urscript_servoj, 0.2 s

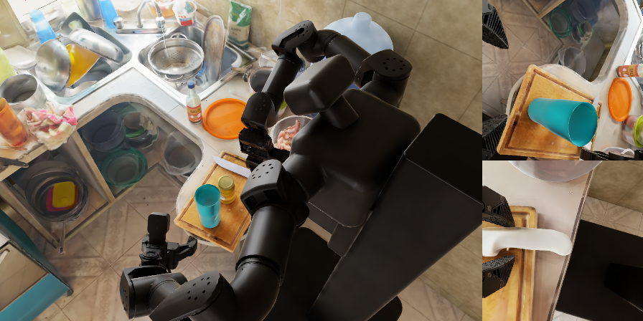R joints -88 -19 119 -115 16 -6 71, 233 -19 36, -8 -13 -99, -29 95 -10, 40. L joints -51 126 -94 -128 51 -12 -32, 245 369 166, 42 -56 -71, -80 -60 -1, 85. Camera -212 580 1222, 39 -42 -82, -74 -68 0
servoj([-1.5407, -0.3281, 2.0704, -2.0110, 0.2821, -0.1109, 1.2412]) # right
rq_move(147) # right
servoj([-0.8835, 2.1946, -1.6372, -2.2277, 0.8935, -0.2080, -0.5535]) # left
rq_move(25) # left

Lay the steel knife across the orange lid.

rq_move(254) # right
